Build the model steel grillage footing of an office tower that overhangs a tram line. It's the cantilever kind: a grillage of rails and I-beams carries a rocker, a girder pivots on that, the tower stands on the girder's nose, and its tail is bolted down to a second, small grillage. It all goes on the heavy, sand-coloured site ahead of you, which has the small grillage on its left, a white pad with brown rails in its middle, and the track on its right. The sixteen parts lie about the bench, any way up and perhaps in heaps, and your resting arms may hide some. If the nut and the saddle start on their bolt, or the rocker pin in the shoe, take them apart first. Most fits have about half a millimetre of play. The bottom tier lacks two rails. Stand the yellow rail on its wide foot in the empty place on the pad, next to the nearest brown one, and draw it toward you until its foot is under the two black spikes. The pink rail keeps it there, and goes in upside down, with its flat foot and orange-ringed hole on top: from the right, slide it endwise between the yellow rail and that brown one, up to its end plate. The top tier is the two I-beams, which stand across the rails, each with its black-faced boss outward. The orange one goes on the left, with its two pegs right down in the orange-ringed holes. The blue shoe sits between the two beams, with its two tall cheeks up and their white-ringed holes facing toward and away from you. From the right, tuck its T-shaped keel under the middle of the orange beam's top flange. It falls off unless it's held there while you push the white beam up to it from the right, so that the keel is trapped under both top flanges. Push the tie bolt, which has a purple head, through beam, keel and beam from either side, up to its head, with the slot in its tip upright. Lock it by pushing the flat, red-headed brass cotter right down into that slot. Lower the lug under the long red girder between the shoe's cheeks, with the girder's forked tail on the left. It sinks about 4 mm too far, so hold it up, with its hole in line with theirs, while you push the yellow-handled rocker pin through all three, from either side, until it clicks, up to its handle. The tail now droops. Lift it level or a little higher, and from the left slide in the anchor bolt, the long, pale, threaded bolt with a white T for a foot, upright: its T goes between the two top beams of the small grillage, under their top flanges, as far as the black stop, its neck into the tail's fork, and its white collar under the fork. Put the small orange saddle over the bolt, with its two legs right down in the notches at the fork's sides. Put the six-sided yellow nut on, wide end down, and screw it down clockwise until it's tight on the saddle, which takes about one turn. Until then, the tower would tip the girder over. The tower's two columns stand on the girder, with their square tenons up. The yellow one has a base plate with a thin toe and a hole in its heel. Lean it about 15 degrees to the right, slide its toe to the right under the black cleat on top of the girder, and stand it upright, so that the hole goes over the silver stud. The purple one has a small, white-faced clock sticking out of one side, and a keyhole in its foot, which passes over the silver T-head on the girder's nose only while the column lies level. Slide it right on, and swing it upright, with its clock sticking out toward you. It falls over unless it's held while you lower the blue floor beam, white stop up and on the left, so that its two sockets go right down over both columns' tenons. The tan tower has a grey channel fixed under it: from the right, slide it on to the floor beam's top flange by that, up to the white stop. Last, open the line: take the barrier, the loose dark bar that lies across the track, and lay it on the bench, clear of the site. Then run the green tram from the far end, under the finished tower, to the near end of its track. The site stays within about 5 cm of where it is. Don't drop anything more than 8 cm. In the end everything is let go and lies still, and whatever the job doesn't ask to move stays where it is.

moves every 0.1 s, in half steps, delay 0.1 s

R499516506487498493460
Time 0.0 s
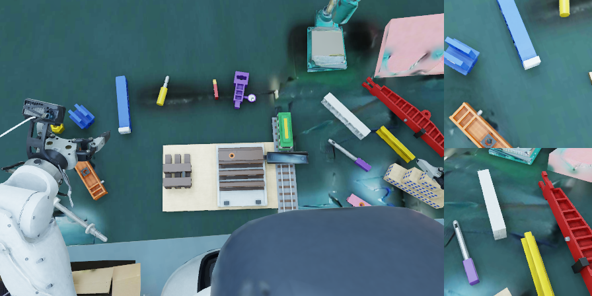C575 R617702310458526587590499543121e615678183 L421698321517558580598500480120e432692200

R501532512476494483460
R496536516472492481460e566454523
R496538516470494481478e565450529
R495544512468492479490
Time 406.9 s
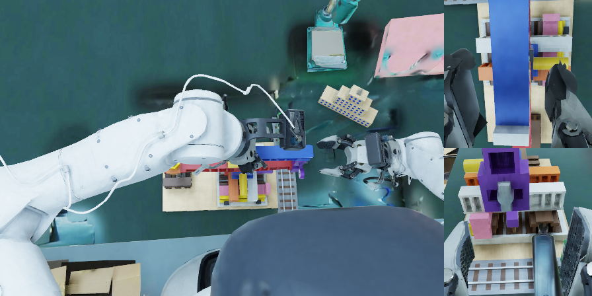C575 R557718308400506504504503600066e628658251 L521689300550586511501512401043e415639265

R550486543499516486500 L522504480514506483500
R551494548498516484500 L524504478516508482500
R549496549498516484500 L524504478514506483500
R551500550498518484500 L522506478512506483500
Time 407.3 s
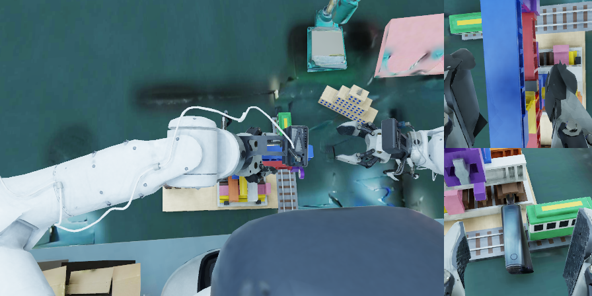C575 R566718315402517513514504599067e632654249 L526688298560578518500523403043e412642262

R555506552498518484500 L526504479514508481500
R553508548497516486500 L522506480514506483500
R551510550497516486500 L524506478514506483500
R553516550498518484500 L526506479514506481500
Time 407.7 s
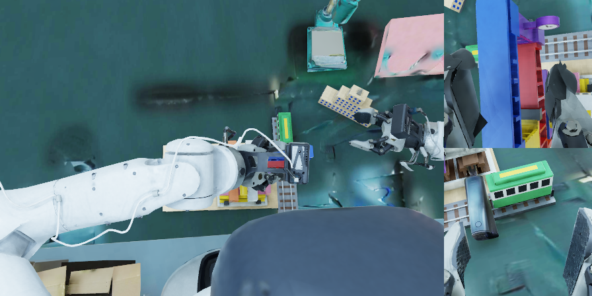C575 R576720325407528524527505596067e633652248 L531688296570567525499535406043e409647258

R549514549500518484500 L524506478512506481500
R547520547499516486500e492492519 L522506478512506483500
R547526549497516486500e485498525 L524506478514506483500e498536478
R546530543498514484500 L524506478514508483500e500536478
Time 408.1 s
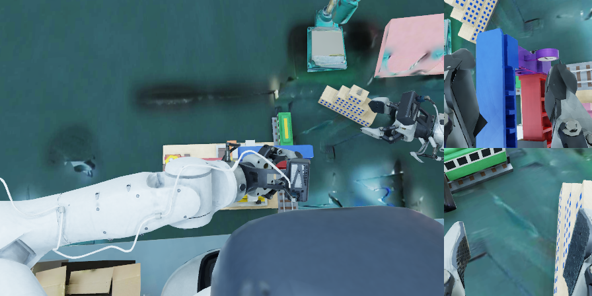C575 R588726335416541536540503592067e631651251 L537687292581551529501548412043e408652254

R542534541497514486500 L526504481512506481500
R542540541497514486500 L526506483514506481500
R538542536497512488500 L524510480514506483500
R522524520499506494500 L528508479516508480500
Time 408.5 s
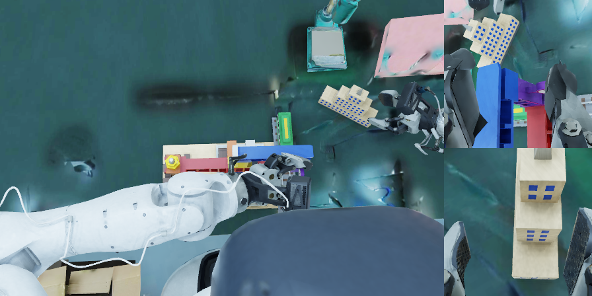C575 R596732342423549542548500588067e628653255 L541686289588538530504557418043e409658251

R506508505 L535506476519510476500
L535510474521508474500
L537510474521508474500
L537512474521510476500
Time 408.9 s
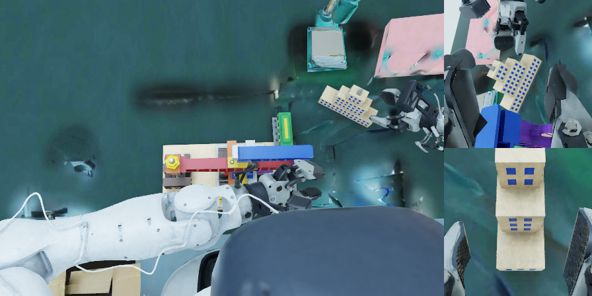C575 R597734344425550543549500587067e626655256 L548685285595515529511569429043e412664249

L537510476521510474500
Re499490508 L535510477519508476500e537542488
Re499488508 L530512481516506482500
L524508486512504485500
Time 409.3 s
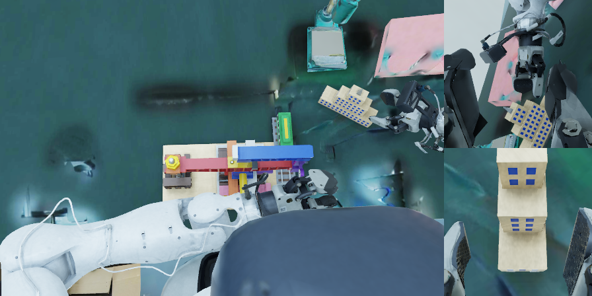C575 R597735344424550542549501587067e625654257 L555685280597492523521577440043e418671247

R502496504 L513508493505502492500
R499496506 L511508493505502494500
R500496504 L513504491507504493500
R500498504 L513506489507504493500
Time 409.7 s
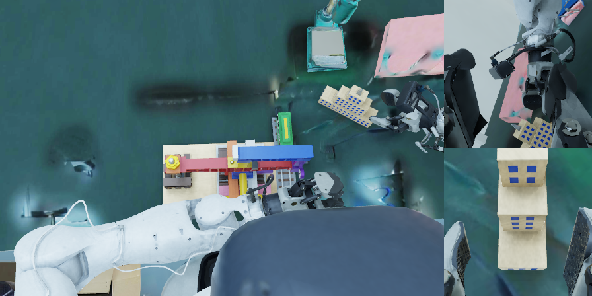C575 R597735344425550542549500587067e625654258 L559685279596483520526579445043e423674247

L513506491507502493500
L513506491507502493500
L513504489507504493500
L509506493503502494500
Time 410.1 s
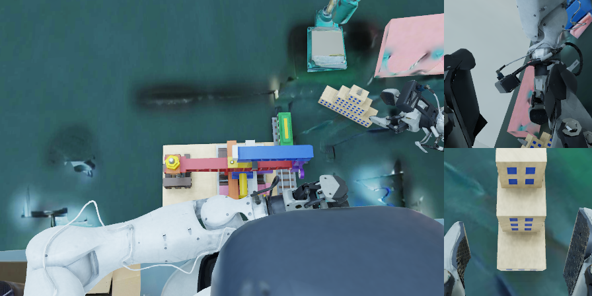C575 R597735344425550542549500587067e625654258 L561685277596476517529581449043e426676247

Re499490506 L504506496
Re499490506 L502506496
L502504496
L502504498
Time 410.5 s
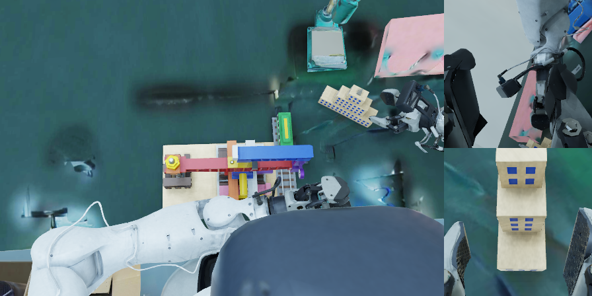C575 R597735344425550542549500587067e625653259 L561685277595475517531581449043e428677247

L500504498
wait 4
R491504505
R485510510
R479516510
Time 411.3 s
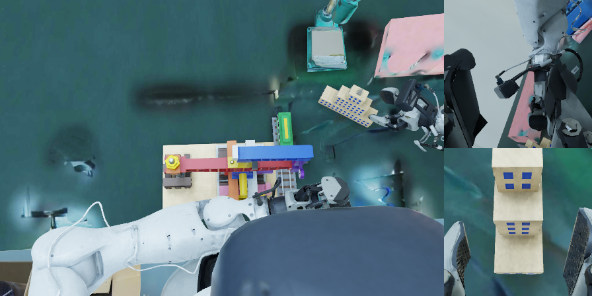C575 R596735345425550543549500587067e624653259 L561685277595475517530580449043e428677246

R479516510
R477518512
R479518512
R481516510
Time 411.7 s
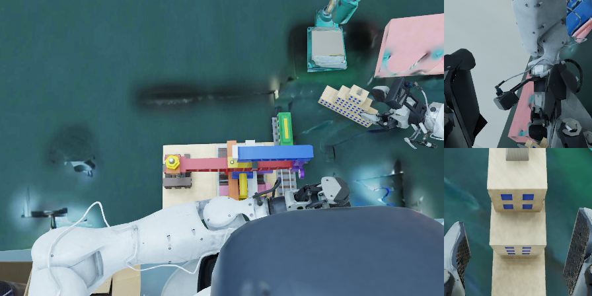C575 R591739348425550543549500587067e620656262 L561685277595475517530580449043e428677246

R483512508
R489506505
R492506503
R492506503
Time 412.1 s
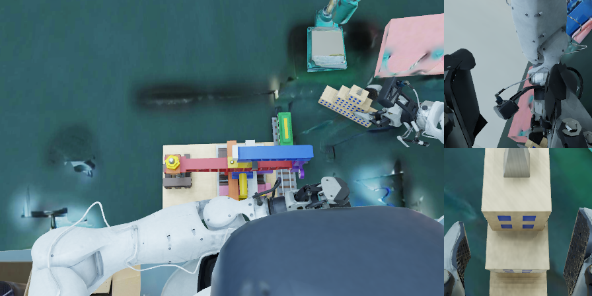C575 R589740349425550543549499587067e617658264 L561685277595475517530580449043e428677246

R485508505
R490506503
R494504501
R498504500
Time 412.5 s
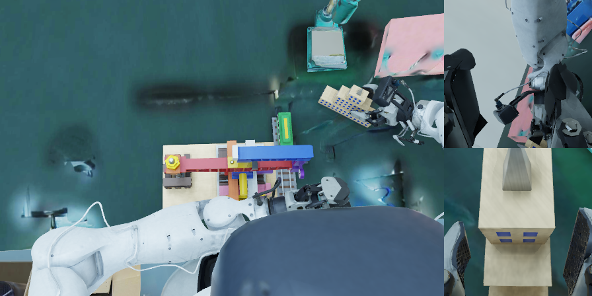C575 R587741350425550543549499587067e615660264 L561685277595475517530580449043e428677246

R496504500
R494504499
R496502500
hold
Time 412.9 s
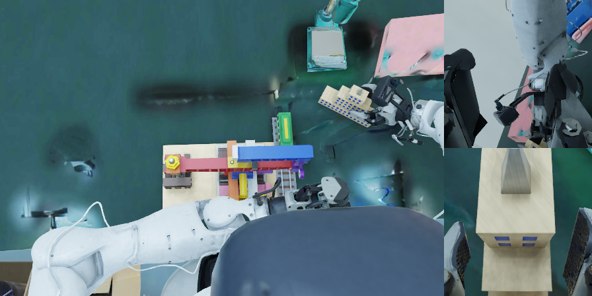C575 R587742350425550543549499587067e614660265 L561685277595475517530580449043e428677246

R500500498500502502460
R498500498500502502460
R498502498498500500460e497494506
R498502498498500500462e495494508
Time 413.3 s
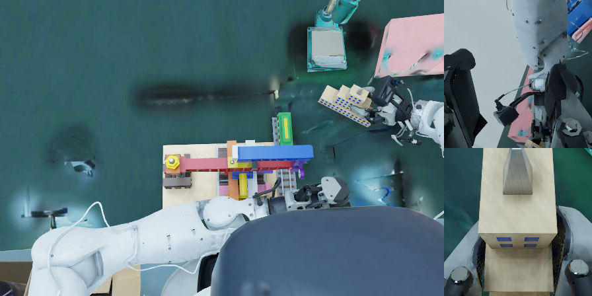C575 R587741351425549544550500587039e614660265 L561685277595475517530580449043e428677246

R500504498500498498462
R500502498500498500462
hold
R500502496
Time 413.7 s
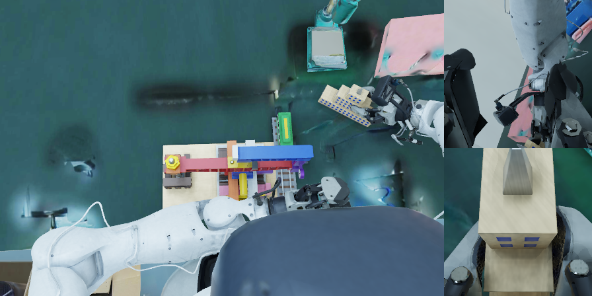C575 R587741351425550543550500587039e613660266 L561685277595475517530580449043e428677246

R498502496
R498502496
hold
hold
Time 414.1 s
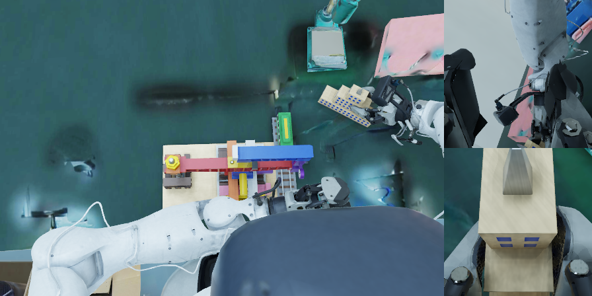C575 R586741351425549543550500587039e615659265 L561685277595475517530580449043e426676246

R502488496 L470502499506502505500
R502472496 L442502498509502509500
R504466500 L439498502509502509500
R500450498502498502490 L442494498509502507500
R501438490502496500490 L434496497509502507500
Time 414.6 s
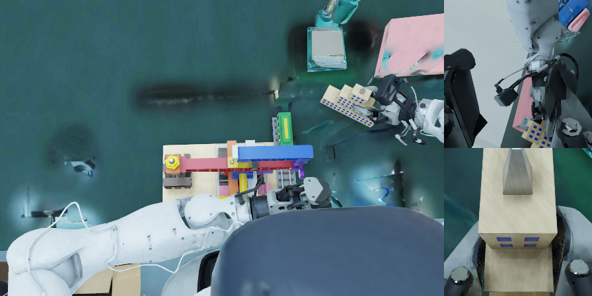C575 R587737349425551542549501587039e619654264 L551687277597479514525584453043e418672245

R501438492504496500490 L440498498507502507500
R494444481506486501490 L440496500509502509500
R489448469508476501490 L434496497511504509500
R493454473508478501490 L442496500509502507500e458474476
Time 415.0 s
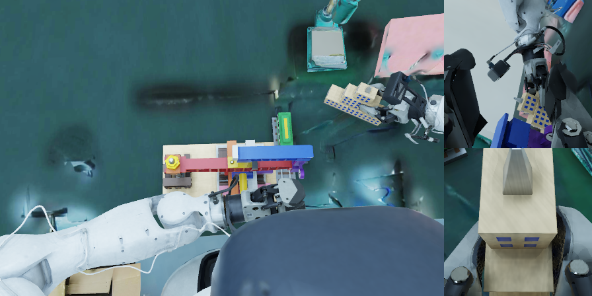C575 R586725344421550536539497592039e627645259 L536687276598485511518589458043e406665241

R491452469506478499490 L444498500509502507500e461474472
R486446458506474499490 L436496499509502507500
R486448464506478499490 L439498502507502509500
R486450462504482496490 L470494503506500505500
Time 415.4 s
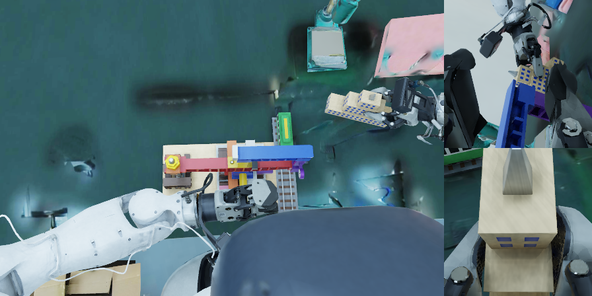C575 R585717337417550525525493597039e631640257 L525688276599490509513592462043e399660237

R485444456502480496490 L494492501
R487440454502478496490e521458476 L502492500
R485440456500482496490e521460472 L502494502
R485440454498486496490 L502496502
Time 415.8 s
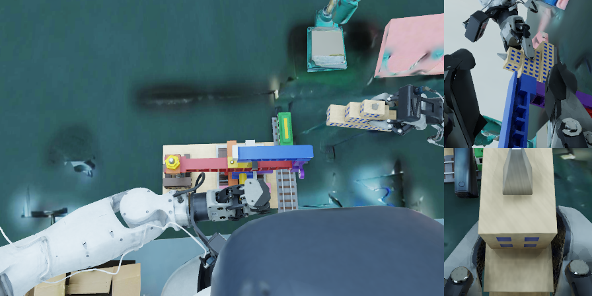C575 R582707328416553513510491599039e635633251 L522687276599491509511592464043e397658236

R485440456500488496490 L502496502
R491462475502492498490 L502496502
R491462473500494500490 L502496502
R488454459496494500490 L502496502
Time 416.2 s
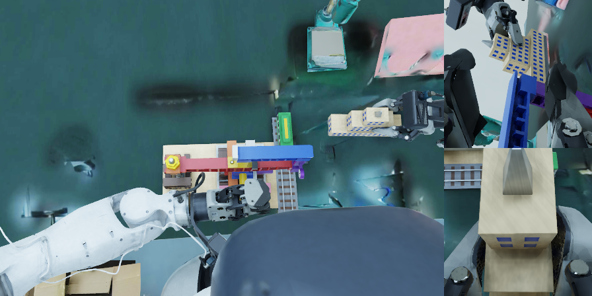C575 R579698320417555507503492600039e639626246 L522687276599491509512592464043e397658236

R487442454496494500490 L502496502
R492460477
R490462477500496502490
R486456462498498504490e498452480
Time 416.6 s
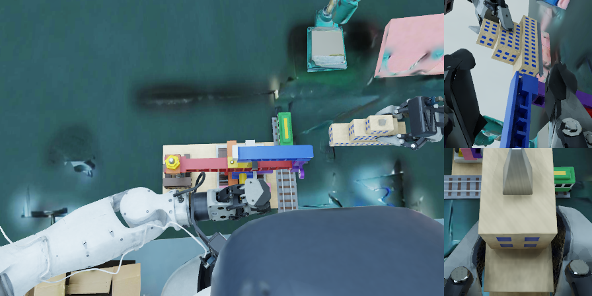C575 R577689312416555502499495600039e639616241 L523687276599491509512593464043e397658236

R484452462497498506490
R489462473
R482474482498500502490e490464497
R477482486e483456508
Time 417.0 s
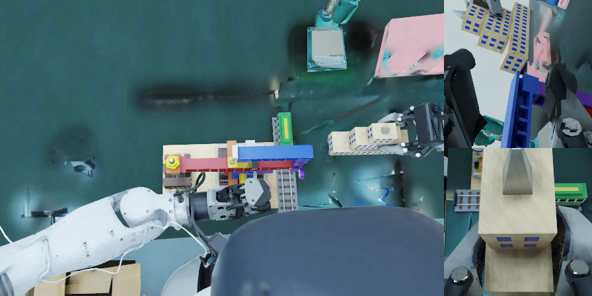C575 R574682306415552501499497600039e639609238 L523687276599491509512593464043e397658236

R479486488498498502490
R483490490
R485492494e480466514
R486492495e474456519
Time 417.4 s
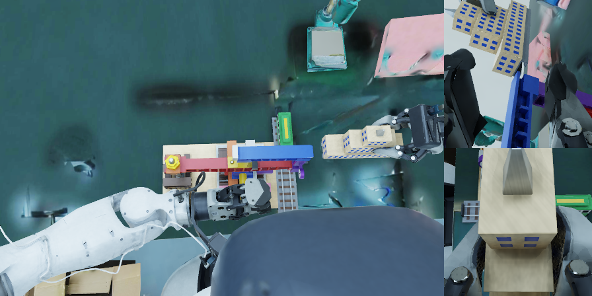C575 R570679304414551501499497600039e637603239 L523687276599491509512593464043e397658236

R491494491
R491494493
R488494495500500502490e476470516
R490496497e470464521
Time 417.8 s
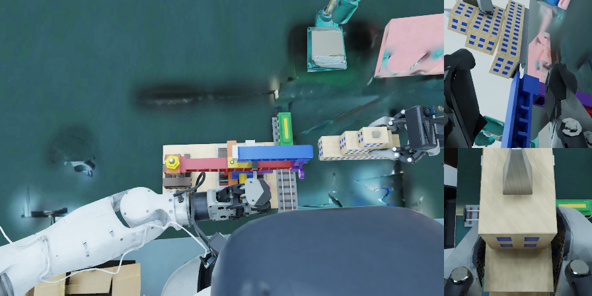C575 R568678303414551500499497600039e634598241 L523687276599491509512593464043e397658236

R499502494
hold
hold
hold
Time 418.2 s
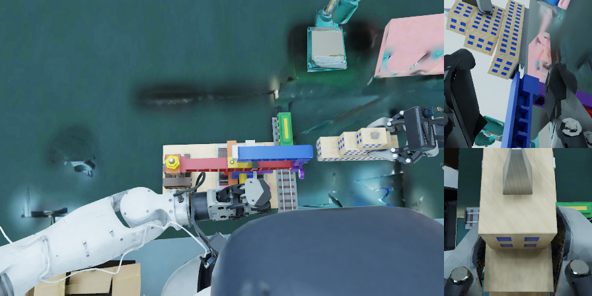C575 R567678303414551500499498600039e630594243 L523687276599491509512593464043e397658236

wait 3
R498500502500500502490
R496502504498498504490
R496502504e479490524
R498502504e473478523
R500504500
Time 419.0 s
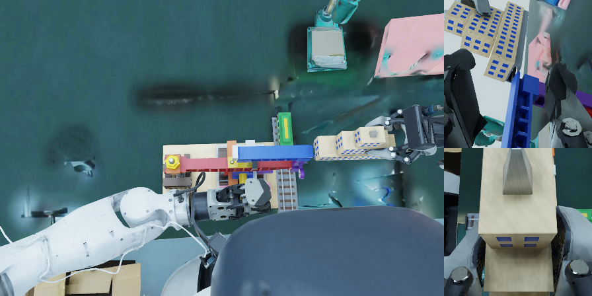C575 R566678303413549498497498600039e629593246 L523687276599491509512593464043e397658236

R500504500
R496502502
R494504501e476484518
R494502499e472480519
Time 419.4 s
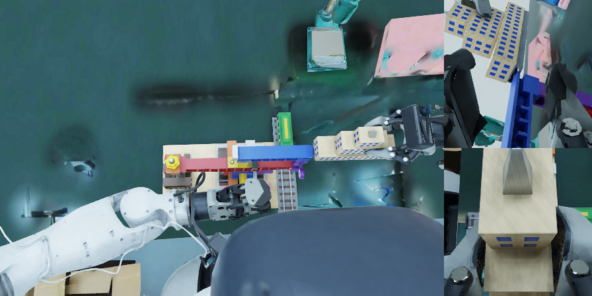C575 R566678303413549499498498600039e627592247 L523687276599491509512593464043e397658236

R496506498
R496504498
R494502499
R496500502e487492509
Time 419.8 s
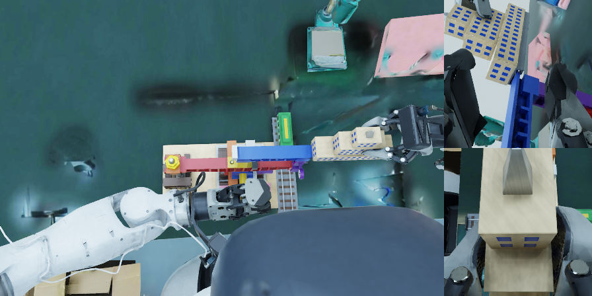C575 R565679303413549499498499600039e623589250 L523687276599491509512593464043e397658236

Re487492509
hold
hold
hold
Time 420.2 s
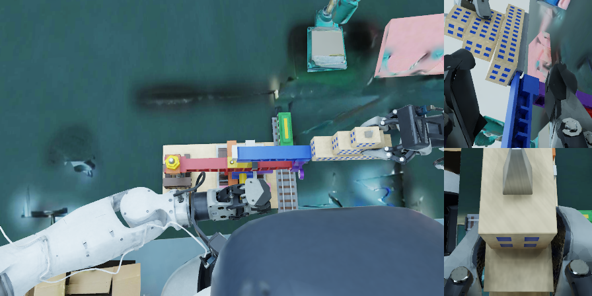C575 R564679303413549499498499600039e622588251 L523687276599491509512593464043e397658236

hold
R494502499
R488500499
R486500497
R486500499
R484500498e483490510
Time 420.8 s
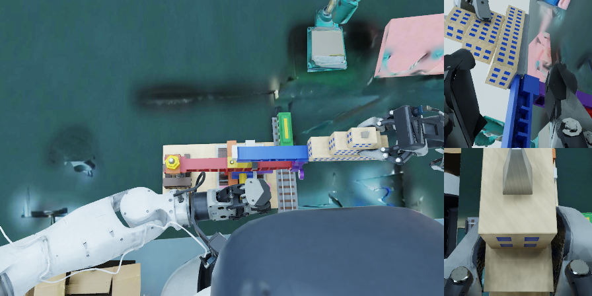C575 R563679303413549499498499600039e621588251 L523687276599491509512593464043e397658236

R486500499e481488510
R494502497
hold
hold
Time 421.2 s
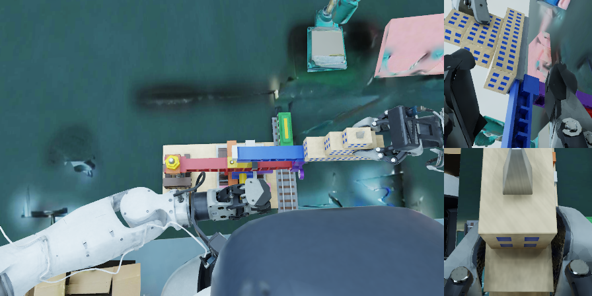C575 R561679303413549499498499600039e618586253 L523687276599491509512593464043e397658236

hold
R488500499
R476500497
R472500497
R476500497
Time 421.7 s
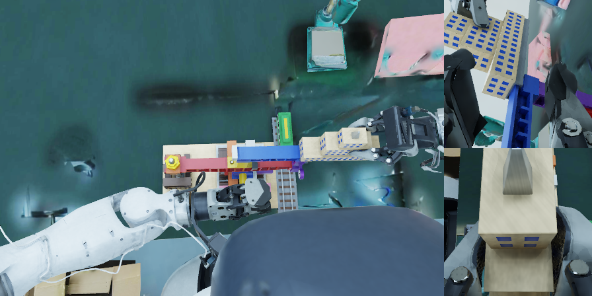C575 R557679302413549499498499600039e617586253 L523687276599491509512593464043e397658236

R480500500
R488500499
R490500499
R488500501
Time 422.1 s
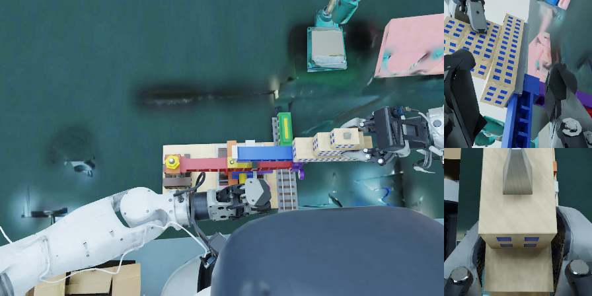C575 R555679302413549499498499600039e616585254 L523687276599491509512593464043e397658236

R484500500
R484500498
R490500497
R496500500
